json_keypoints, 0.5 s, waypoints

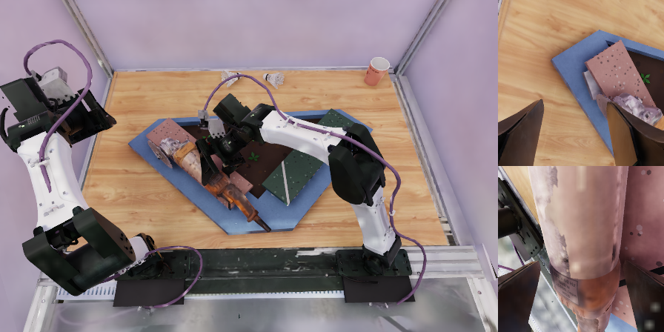R 231 135 107, -20 66 -72, 54 -54 -64, 83. L 323 424 238, 77 0 -64, 24 -93 28, 62. Camera -122 44 838, 46 -1 -89, -2 -100 0
{"right": {"points": [254.5, 56.0, 193.9, 202.5, 163.2, 140.2, 258.8, 107.3, 73.8]}, "left": {"points": [229.8, 423.2, 314.3, 332.3, 385.5, 249.8, 312.7, 461.8, 226.4]}}

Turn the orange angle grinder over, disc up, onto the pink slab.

{"right": {"points": [241.6, 78.0, 278.7, 224.9, 172.0, 189.1, 300.6, 103.7, 164.7]}, "left": {"points": [229.8, 423.2, 314.2, 332.3, 385.6, 249.8, 312.9, 461.5, 226.5]}}
